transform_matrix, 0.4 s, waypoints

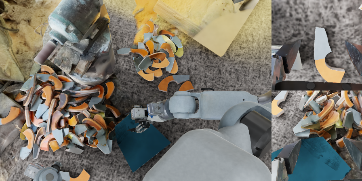R 299 -83 202, 43 52 -74, 77 -64 0, 70. L 382 296 105, 21 8 -98, 33 -94 0, 70. Camera 118 53 1448, 20 -20 -96, -71 -70 0
right matrix: 0.468 0.772 0.431 0.299 0.568 -0.636 0.523 -0.083 0.678 0.000 -0.735 0.202; gripper: 0.070
left matrix: 0.921 0.331 0.207 0.382 0.322 -0.944 0.077 0.296 0.221 -0.004 -0.975 0.105; gripper: 0.070

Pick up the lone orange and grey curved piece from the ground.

right matrix: 0.374 0.872 0.317 0.271 0.666 -0.490 0.562 -0.046 0.645 0.001 -0.764 0.199; gripper: 0.069
left matrix: 0.898 0.437 0.043 0.379 0.436 -0.899 0.027 0.299 0.050 -0.006 -0.999 0.057; gripper: 0.069
